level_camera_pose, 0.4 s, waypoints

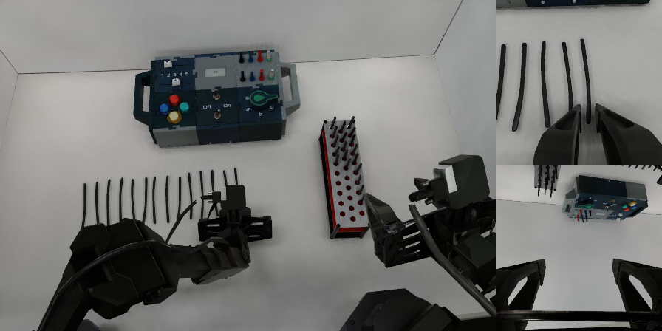R 188 545 218, -30 57 77, -95 -6 -32, 71. L -45 913 330, -1 68 74, 100 1 1, 13. Camera 931, -2 90 43, 100 2 0
R547636304470557577405494468071 L489728332499568574600501501013

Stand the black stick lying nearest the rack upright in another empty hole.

L489730332499568574600500502014
